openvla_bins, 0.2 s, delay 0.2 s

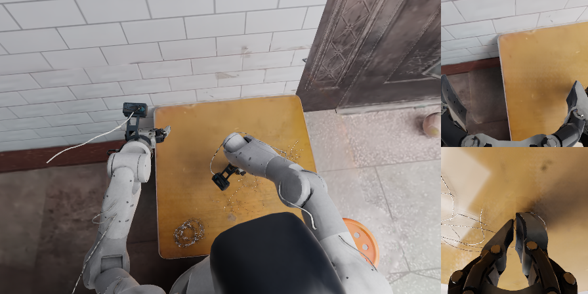R 69 103 1363, 2 41 91, -65 -69 32, 1. L -232 -69 1064, 4 -51 86, 100 2 -3, 126. Camera 1300, -2 -40 -91

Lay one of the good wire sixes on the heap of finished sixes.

128 122 112 128 128 128 0 128 128 128 128 128 128 255
